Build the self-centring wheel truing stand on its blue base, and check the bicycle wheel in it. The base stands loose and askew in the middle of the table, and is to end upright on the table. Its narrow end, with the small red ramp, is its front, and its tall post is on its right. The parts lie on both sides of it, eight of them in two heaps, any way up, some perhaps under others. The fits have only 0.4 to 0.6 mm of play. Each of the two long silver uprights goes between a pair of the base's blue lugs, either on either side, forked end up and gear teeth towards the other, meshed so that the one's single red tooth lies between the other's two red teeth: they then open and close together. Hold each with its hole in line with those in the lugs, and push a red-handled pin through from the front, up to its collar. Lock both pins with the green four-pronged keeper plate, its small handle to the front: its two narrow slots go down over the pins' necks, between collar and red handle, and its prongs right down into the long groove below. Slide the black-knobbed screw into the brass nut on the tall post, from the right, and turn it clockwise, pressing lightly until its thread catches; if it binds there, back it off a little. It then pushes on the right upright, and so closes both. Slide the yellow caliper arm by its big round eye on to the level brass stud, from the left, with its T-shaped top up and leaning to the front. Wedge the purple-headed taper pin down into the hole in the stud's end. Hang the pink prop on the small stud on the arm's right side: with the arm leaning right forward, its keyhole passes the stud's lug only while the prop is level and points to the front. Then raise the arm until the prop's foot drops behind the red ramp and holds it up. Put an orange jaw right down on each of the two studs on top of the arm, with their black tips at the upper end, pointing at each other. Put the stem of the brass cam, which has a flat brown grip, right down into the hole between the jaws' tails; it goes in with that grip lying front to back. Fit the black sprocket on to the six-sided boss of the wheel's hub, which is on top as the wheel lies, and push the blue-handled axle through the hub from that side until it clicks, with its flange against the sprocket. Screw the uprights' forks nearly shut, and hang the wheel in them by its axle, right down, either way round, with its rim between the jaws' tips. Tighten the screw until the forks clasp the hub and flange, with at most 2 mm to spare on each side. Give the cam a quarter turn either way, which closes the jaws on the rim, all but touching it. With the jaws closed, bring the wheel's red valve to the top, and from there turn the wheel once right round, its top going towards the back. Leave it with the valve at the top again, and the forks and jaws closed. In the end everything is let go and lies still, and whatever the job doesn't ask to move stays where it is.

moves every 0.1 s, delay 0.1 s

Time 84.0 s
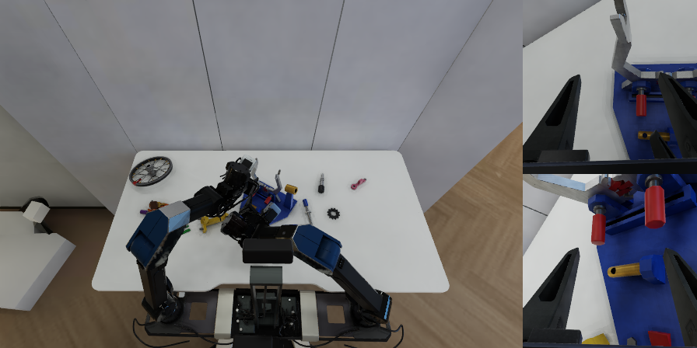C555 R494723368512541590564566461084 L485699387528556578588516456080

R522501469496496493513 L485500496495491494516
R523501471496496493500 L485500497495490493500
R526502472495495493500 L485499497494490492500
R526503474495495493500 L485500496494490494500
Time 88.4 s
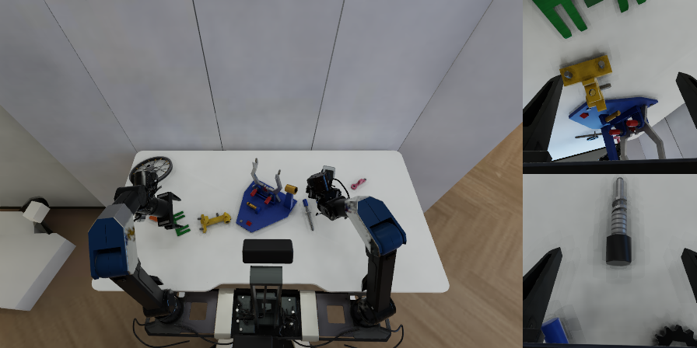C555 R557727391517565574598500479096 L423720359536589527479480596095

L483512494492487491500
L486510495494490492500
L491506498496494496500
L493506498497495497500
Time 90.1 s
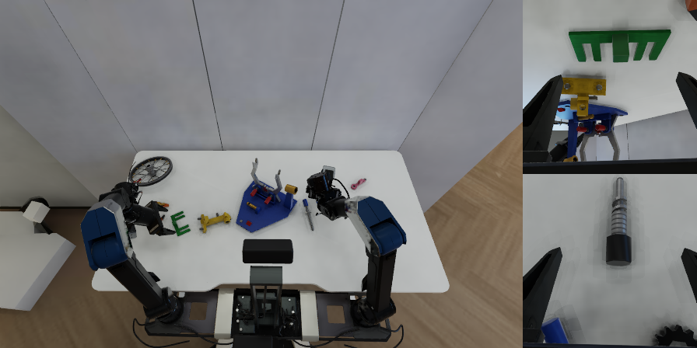C555 R557727391517565574598500479096 L414726355545586523455500589095

hold
hold
L501504501500501500460
L502507502500501501460
L503510503500501501460
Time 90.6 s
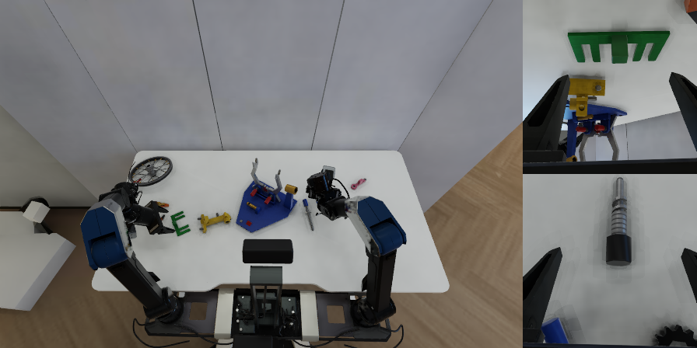C555 R557727391517565574598500479096 L414727356545586523455499589074

L504511501499501501465
L504511501499501501477
L504511501499500502490
L504512501
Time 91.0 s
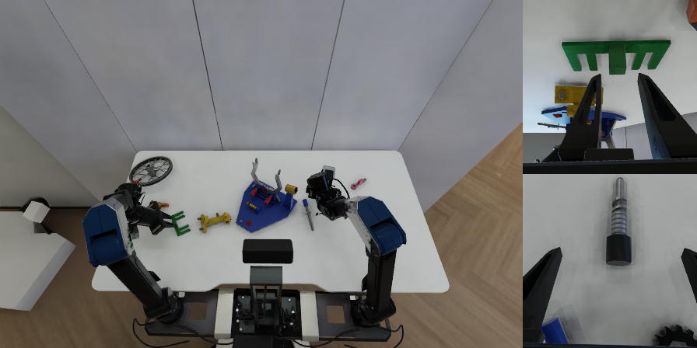C555 R557727391517565574598500479096 L415731357544587523454499589031

L504512501
L504513501
L504514501
L504509500
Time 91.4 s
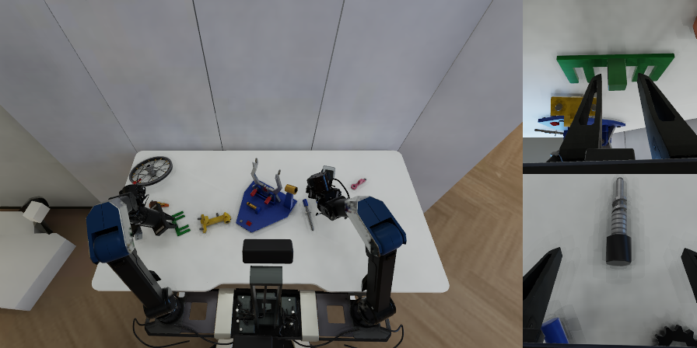C555 R557727391517565574598500479096 L416735358543587524454499589031

L502505499
L501501499500501501469
L501501499500501501469
L501501500500501501482
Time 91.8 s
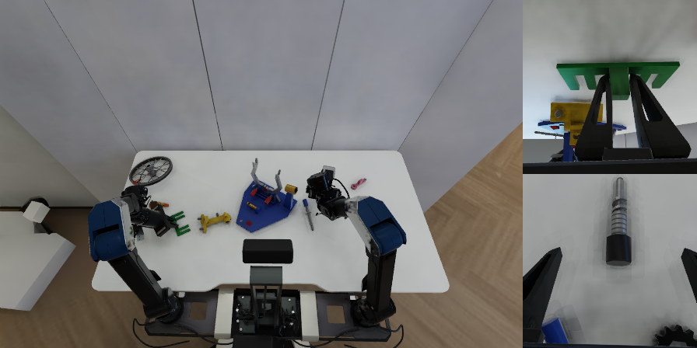C555 R557727391517565574598500479096 L416736357544587523454500589014

L501501500500501501486
L501501500500501501486
L500501499500501500486
L500495499
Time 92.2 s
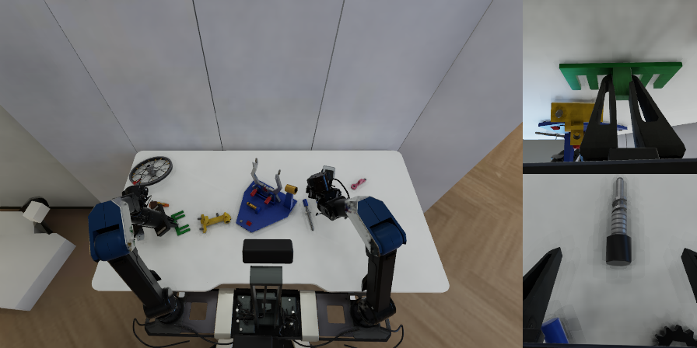C555 R557727391517565574598500479096 L417736358543587523455499589014

L500490499
L500483500
L499479502
L499474502
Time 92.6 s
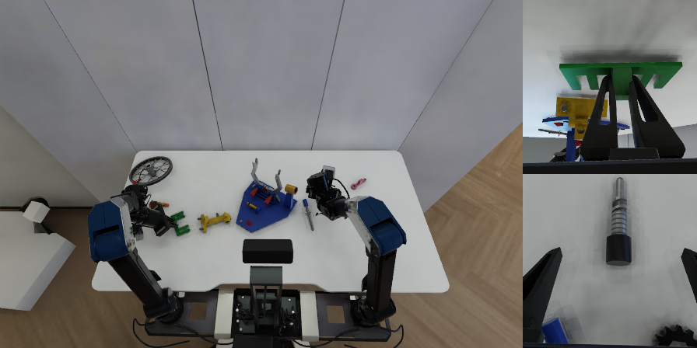C555 R557727391517565574598500479096 L417733356544588520455502589014

L499471502
L499479503
L499490503
L499496501
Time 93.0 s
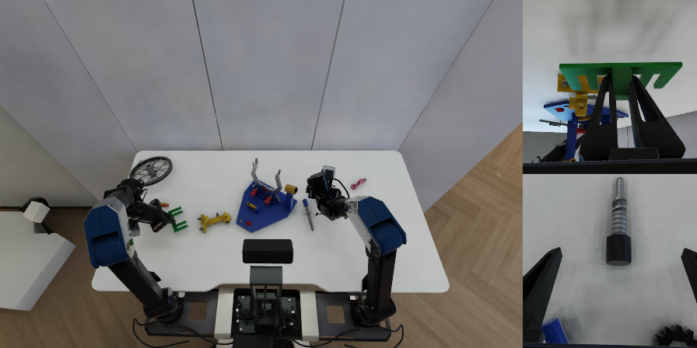C555 R557727391517565574598500479096 L417726357544587521455501589014

L499498501
L500498501
L500498501
L500498501
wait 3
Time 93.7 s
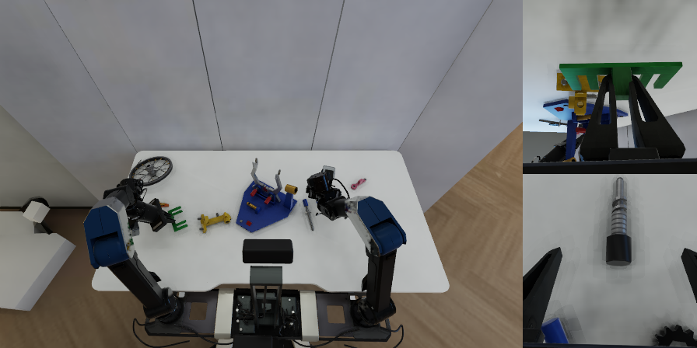C555 R557727391517565574598500479096 L417726357544587521455501589013

hold
L508493503505505504490
L515487505509511508490
L521482507512515510490
L522481507512515510490
L522482507512514510490
